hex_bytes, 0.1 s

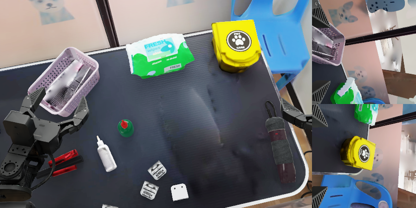R 373 641 259, -28 60 75, 93 -1 36, 108. L -242 645 260, 14 39 91, 98 10 -19, 100. Camera 815, 0 94 33, 100 0 0

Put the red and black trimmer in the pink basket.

8008008008008008000007397E773A7266EE8F437D
